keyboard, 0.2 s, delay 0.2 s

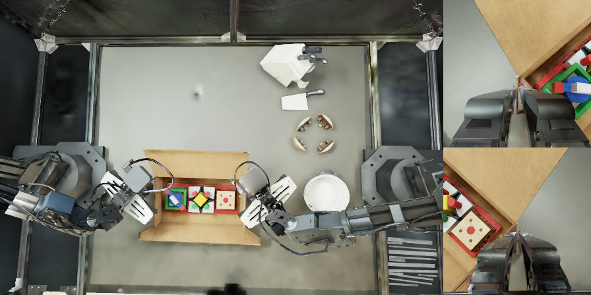R 57 775 -21, -34 84 42, 76 -2 65, 3. L -217 777 -11, 35 85 40, 74 1 -68, 2. Camera 860, -3 99 10, 100 3 0

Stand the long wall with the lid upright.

R> w1 x3 L> d1 x2
